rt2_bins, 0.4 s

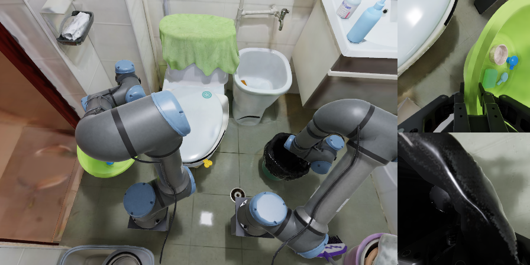R 343 -575 225, 3 10 -99, -35 -93 -10, 7. L 405 378 504, -19 12 -97, -77 59 23, 25. Camera -160 21 1427, 49 1 -87, 6 -100 2

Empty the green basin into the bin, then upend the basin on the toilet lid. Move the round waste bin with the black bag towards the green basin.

0 131 181 119 128 129 146 255 124 76 196 119 116 111 255
